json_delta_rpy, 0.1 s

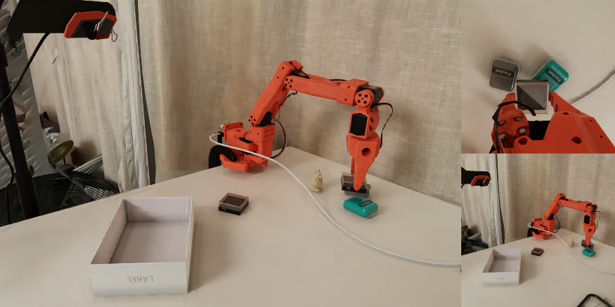R 230 73 55, -1 0 -100, 71 -71 -1, 41. Camera 578 -412 314, -79 50 -36, 53 85 1

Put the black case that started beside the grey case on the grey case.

{"arm": {"position": {"x": -4.2, "y": 6.8, "z": -0.8}, "rotation": {"roll": -0.1, "pitch": 0.2, "yaw": 1.6}, "grip": 0.23}}
